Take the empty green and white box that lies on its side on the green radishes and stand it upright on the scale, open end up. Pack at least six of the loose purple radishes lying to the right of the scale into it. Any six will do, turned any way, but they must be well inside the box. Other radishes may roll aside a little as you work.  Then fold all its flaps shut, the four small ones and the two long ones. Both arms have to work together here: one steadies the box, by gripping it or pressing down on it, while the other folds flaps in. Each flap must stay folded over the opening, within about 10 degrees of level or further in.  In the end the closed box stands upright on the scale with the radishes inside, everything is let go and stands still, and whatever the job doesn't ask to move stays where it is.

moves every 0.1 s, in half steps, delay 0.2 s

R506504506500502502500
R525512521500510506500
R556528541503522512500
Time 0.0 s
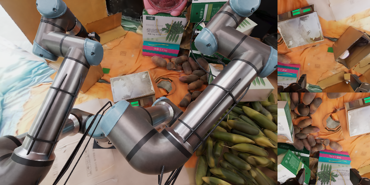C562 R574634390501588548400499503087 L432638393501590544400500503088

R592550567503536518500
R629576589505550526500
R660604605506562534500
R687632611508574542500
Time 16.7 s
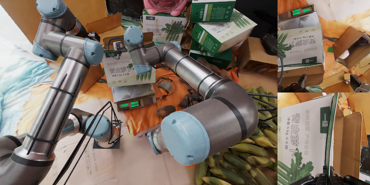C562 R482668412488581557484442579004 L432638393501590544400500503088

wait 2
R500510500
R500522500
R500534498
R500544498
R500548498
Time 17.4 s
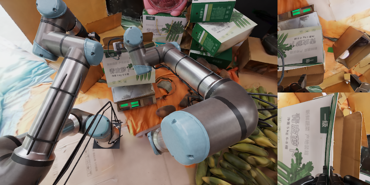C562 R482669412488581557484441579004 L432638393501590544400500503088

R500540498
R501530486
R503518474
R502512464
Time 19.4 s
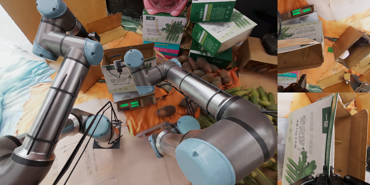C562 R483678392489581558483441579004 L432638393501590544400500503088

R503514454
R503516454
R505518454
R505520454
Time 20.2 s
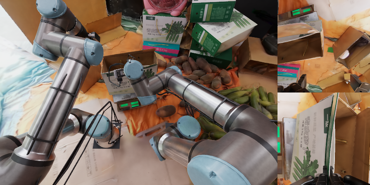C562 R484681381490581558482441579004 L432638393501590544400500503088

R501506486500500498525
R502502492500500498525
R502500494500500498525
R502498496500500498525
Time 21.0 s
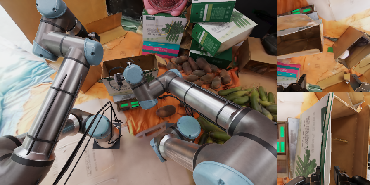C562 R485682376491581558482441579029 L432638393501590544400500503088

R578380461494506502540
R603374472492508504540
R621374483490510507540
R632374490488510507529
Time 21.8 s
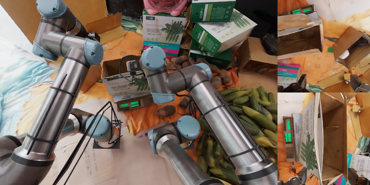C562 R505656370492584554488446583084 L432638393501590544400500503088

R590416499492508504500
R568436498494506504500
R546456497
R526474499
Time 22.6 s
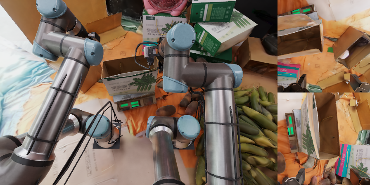C562 R521642370492586550494449586087 L432638393501590544400500503088

hold
hold
hold
hold
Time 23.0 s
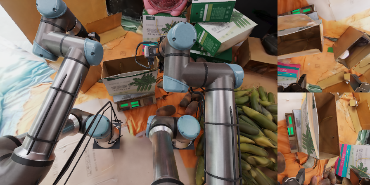C562 R521642370491586550494449586087 L432638393501590544400500503088

R498500504
R501502520498502500500
R504502542494506502500
R508506572490510505500
R514512601486514509500
R520522633483516511500
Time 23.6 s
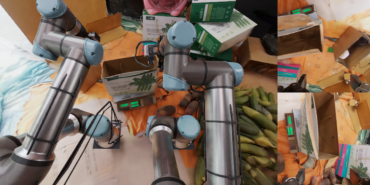C562 R521642372491586550495450586087 L432638393501590544400500503088

R525536663479520513500
R533554690475524515500
R540578712471528518500
R547604732469530520500
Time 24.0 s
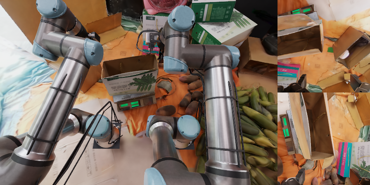C562 R523644386491589544502456590087 L432638393501590544400500503088

R538590680475524515500
R545614688475526515500
R551642693473528516500
R543620654479522513500
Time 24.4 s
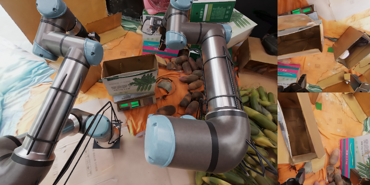C562 R528654411488593534515467593087 L432638393501590544400500503088

R550652669475526515500
R556684675473528516500
R546654640479522513500
R554690645475526513500
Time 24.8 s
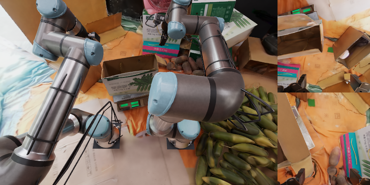C562 R533669432486595526526478594087 L432638393501590544400500503088

R558720643473528514500
R548682611479522511500
R552714609477524511500
R554736601475526513500
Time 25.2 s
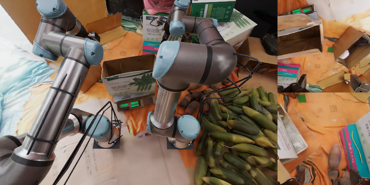C562 R539691450483597518537490592087 L432638393501590544400500503088

R543692578480520509500
R544714572479522511500
R543724560477524511500
R543738552477524511500
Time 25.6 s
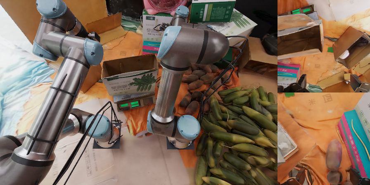C562 R545716462479597510546500589087 L432638393501590544400500503088

R540738542477524511500
R534718528478522509500
R527684518482518507500
R519636509488514505500
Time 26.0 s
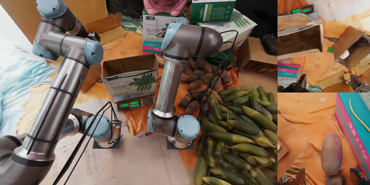C562 R550743469476597504554511583087 L432638393501590544400500503088

R512590503492508502500
R506552502496504502500
R504528500
R502514500
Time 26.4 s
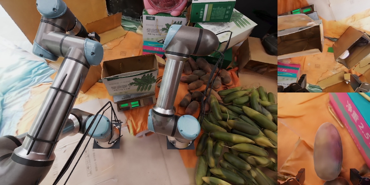C562 R553760471473596500559517579087 L432638393501590544400500503088

R502508500
R502506500
R502504500
hold
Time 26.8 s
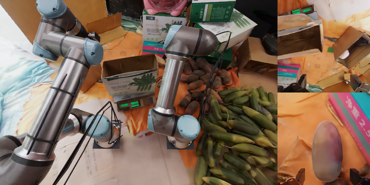C562 R553763471473596499559517579087 L432638393501590544400500503088

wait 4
L512510505498500498500
L545536515490498495500
L592576527477494489500
L644622532463488486500
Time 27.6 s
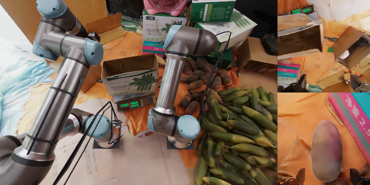C562 R553763471473596499559517579087 L432638393501590544400500503088

L690662527451484487500
L661636517459486490500
L678654500456482495500
L683662479454480499500
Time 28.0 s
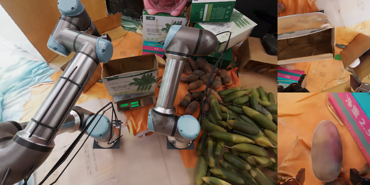C562 R553763471473596499559517579087 L447650397504595532400505498088

L686670463452478505500
L672660452454478509500
L633630452464482508500
L588588463476488507500
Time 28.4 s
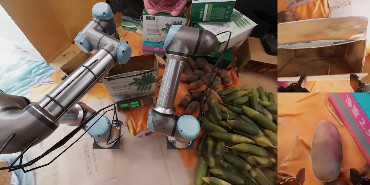C562 R553763471473596499559517579087 L469669396504599514401506490088

L551552475486492505500
L525528487492496502500
L512514493
L506508498
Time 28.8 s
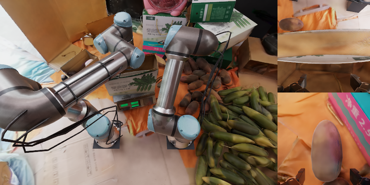C562 R553763471473596499559517579087 L482682391501600502401501483088

L504504498
hold
hold
hold
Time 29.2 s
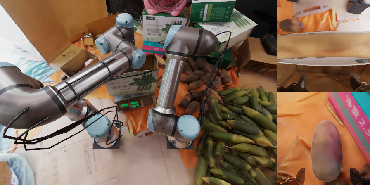C562 R553763471473596499559517579087 L483683391500600501402500483088

L497496512
L495492522
L492486535
L492482543
L492482543
L492482543
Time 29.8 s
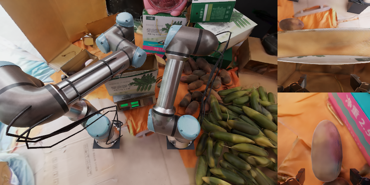C562 R553763471473596499559517579087 L482683393500600500402500483088

L493480545
L491480545
L491480547
L491480547
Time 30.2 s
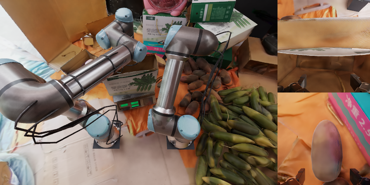C562 R553763471473596499559517579087 L482681397500600500402500483088

L491480549
L492482543
L492482543
L492482543
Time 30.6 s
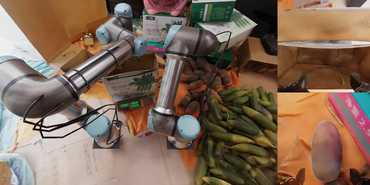C562 R553763471473596499559517579087 L481679403500600500402500483088

L493480545
L491480545
L491480547
L491480547
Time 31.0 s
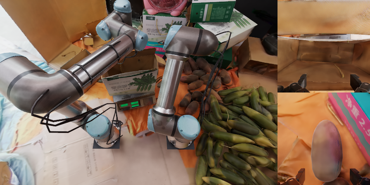C562 R553763471473596499559517579087 L480677408500600500402500483088

L492482541
L492482541
L492482543
L491482545
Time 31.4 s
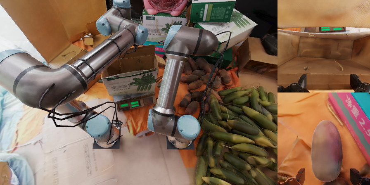C562 R553763471473596499559517579087 L479675413500600500402500483088

L491480547
L491480547
L491480547
L492482541
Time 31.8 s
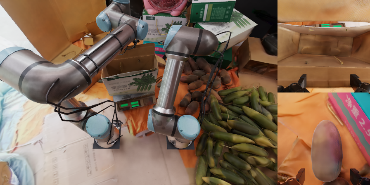C562 R553763471473596499559517579087 L478673418500600500402500483088

L500454532502500498500
L507426522502500494500
L522394491505500480500
L534370462506500464500
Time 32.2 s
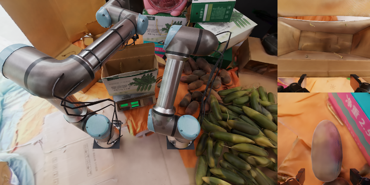C562 R553763471473596499559517579087 L477670423500600500402501483088

L544354435509502451500
L549346419511502443500
L538380434509502453500
L540380430509500451500
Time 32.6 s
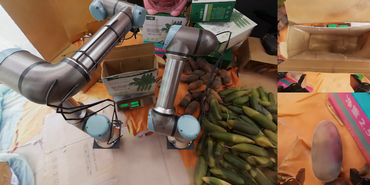C562 R553763471473596499559517579087 L481657420513599502402513483088

L540378426509500451500
L540380426509500451500
L538384428509500453500
L527414446508500465500
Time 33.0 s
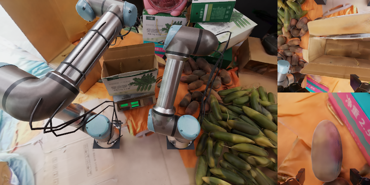C562 R553763471473596499559517579087 L486642411533594506407534484088

L518442465505500478500
L509468479503500488500
L503482490502500494500
L500492496
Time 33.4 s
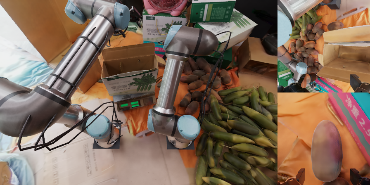C562 R553763471473596499559517579087 L490631404547588509414548485088

L500494498
hold
hold
hold
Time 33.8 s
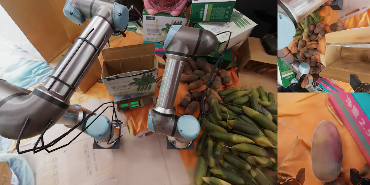C562 R553763471473596499559517579087 L491629403549587509415550485088

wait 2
R498510500
R496520500
R494530500
R492538500
R492540500
R492542500
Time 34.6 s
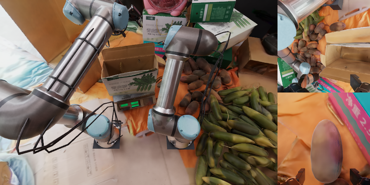C562 R553765471473596499559517579087 L491629403549587509415550485088

R490542501
R490542501
R488542501
R488540501
